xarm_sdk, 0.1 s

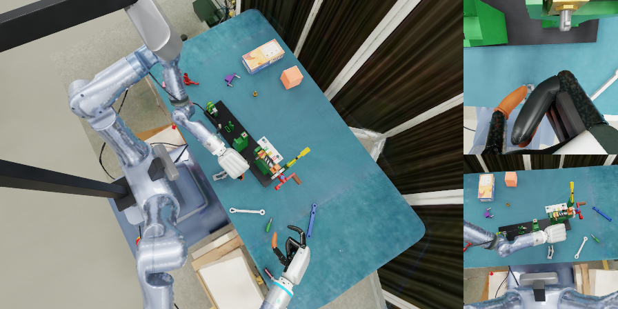R 302 -358 301, 10 100 0, 100 -10 0, 40, tips -39 90 119, -59 124 141, -43 77 79, -57 76 66, -73 78 56. L 300 -89 132, 1 -3 -100, 11 -99 3, 38, tips 14 91 123, 35 129 142, 30 83 80, 44 81 69, 59 84 56. Camera 197 -224 1051, 12 20 -97, 87 -50 0
right.set_servo_cartesian([301.7, -357.8, 301.1, 3.6, -89.8, -99.3])
right.set_gripper_position(342)
right.move_thumb(-38.9, 90.3, 118.8)
right.move_index(-58.9, 124.2, 141.2)
right.move_middle(-42.6, 77.1, 78.7)
right.move_ring(-56.9, 76.2, 66.1)
right.move_little(-72.6, 78.1, 56.4)
left.set_servo_cartesian([300.4, -89.4, 131.9, 178.1, -0.4, 6.4])
left.set_gripper_position(316)
left.move_thumb(14.5, 91.0, 123.2)
left.move_index(34.7, 129.1, 142.4)
left.move_middle(30.0, 83.4, 79.7)
left.move_ring(44.4, 81.4, 69.3)
left.move_little(58.5, 84.3, 56.3)

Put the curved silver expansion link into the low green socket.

right.set_servo_cartesian([301.6, -357.8, 300.9, 35.7, -89.8, -131.3])
right.set_gripper_position(358)
right.move_thumb(-38.6, 90.9, 118.1)
right.move_index(-58.9, 123.5, 141.1)
left.set_servo_cartesian([284.4, -86.1, 116.7, 178.8, -1.1, 3.1])
left.set_gripper_position(373)
left.move_thumb(14.2, 91.7, 122.4)
left.move_index(34.7, 129.0, 142.4)
